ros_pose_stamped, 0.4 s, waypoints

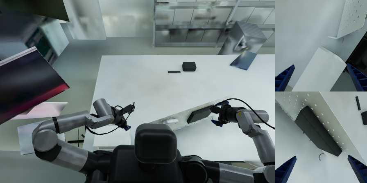R 361 -469 380, 50 16 -85, 84 -32 43, 102. L 291 132 392, 25 -28 -93, -81 -58 -5, 102. Camera -103 23 1306, 56 3 -83, 2 -100 -2
right_pose: {position: {x: 0.3606, y: -0.4690, z: 0.3798}, orientation: {x: 0.769, y: 0.578, z: 0.257, w: 0.088}}
right_gripper: {position: 0.1022}
left_pose: {position: {x: 0.2912, y: 0.1315, z: 0.3922}, orientation: {x: 0.871, y: -0.453, z: 0.179, w: 0.067}}
left_gripper: {position: 0.1022}

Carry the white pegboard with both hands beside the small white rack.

right_pose: {position: {x: 0.4386, y: -0.5123, z: 0.4052}, orientation: {x: 0.683, y: 0.718, z: 0.081, w: 0.108}}
left_pose: {position: {x: 0.2915, y: 0.0212, z: 0.4127}, orientation: {x: 0.839, y: -0.517, z: 0.150, w: 0.083}}
